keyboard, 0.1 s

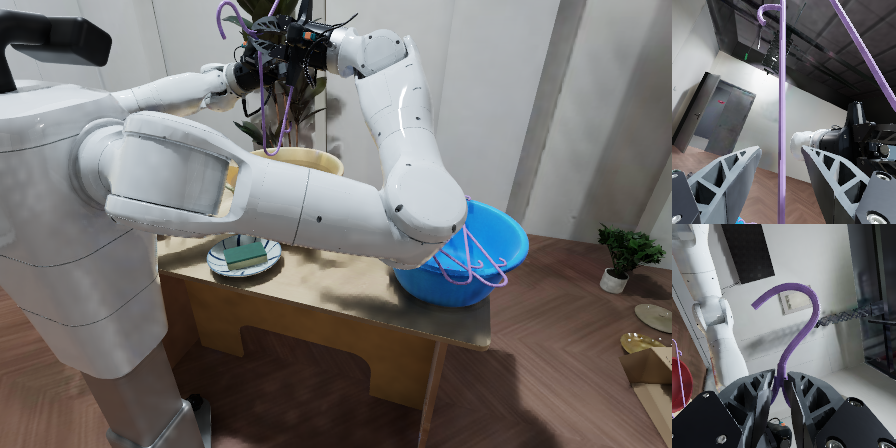R -146 55 777, -92 -14 36, 25 -93 27, 14. L -85 106 891, 85 -34 -41, -52 -37 -77, 36. Camera 637, 0 51 86, 100 0 0

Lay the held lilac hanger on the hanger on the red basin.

R> x14 L> x36
